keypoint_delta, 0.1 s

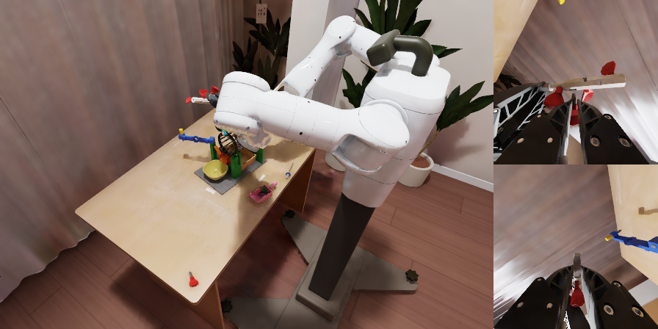R -115 577 951, -99 6 12, -3 80 -60, 10. L -122 527 918, -60 -8 80, -60 -62 -51, 10. Camera 856, 0 69 72, 100 0 0

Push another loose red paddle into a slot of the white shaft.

R500500500500508494500492506 L498494495509519510498506498
